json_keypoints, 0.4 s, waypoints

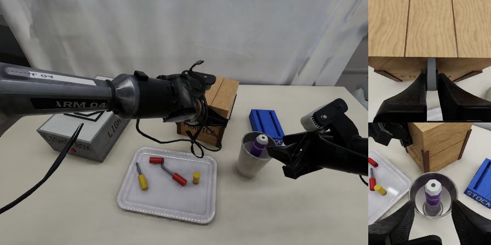R 255 -238 171, 61 42 -67, 56 -83 -1, 47. L 375 -63 139, 60 -25 -76, -38 -92 0, 14. Camera 20 -22 492, 68 0 -73, 2 -100 1
{"right": {"points": [182.1, -288.7, 251.9, 236.5, -210.5, 171.7, 274.1, -265.6, 171.2]}, "left": {"points": [303.4, -33.9, 230.3, 368.4, -79.2, 138.6, 381.5, -47.7, 138.7]}}

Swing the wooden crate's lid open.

{"right": {"points": [181.9, -288.5, 251.9, 235.9, -209.7, 171.6, 274.2, -265.9, 171.1]}, "left": {"points": [305.3, -32.1, 230.3, 373.2, -70.4, 138.5, 380.8, -51.9, 138.6]}}
